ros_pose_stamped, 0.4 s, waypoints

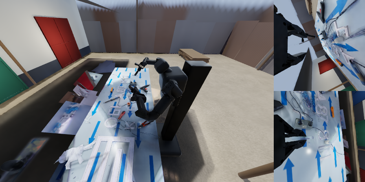R 382 -708 159, 54 1 -84, -3 -100 -4, 15. L 391 -211 238, 31 -94 -14, 88 22 42, 69. Camera 273 809 944, 4 -79 -61, -100 -5 0
right_pose: {position: {x: 0.3818, y: -0.7076, z: 0.1588}, orientation: {x: -0.959, y: 0.022, z: -0.284, w: 0.012}}
right_gripper: {position: 0.0151}
left_pose: {position: {x: 0.3912, y: -0.2113, z: 0.2377}, orientation: {x: 0.565, y: 0.499, z: -0.261, w: 0.602}}
left_gripper: {position: 0.0692}

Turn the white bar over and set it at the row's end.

right_pose: {position: {x: 0.3777, y: -0.7404, z: 0.0783}, orientation: {x: -0.961, y: -0.002, z: -0.275, w: -0.003}}
right_gripper: {position: 0.0000}
left_pose: {position: {x: 0.3913, y: -0.2112, z: 0.2376}, orientation: {x: 0.565, y: 0.500, z: -0.261, w: 0.602}}
left_gripper: {position: 0.0697}
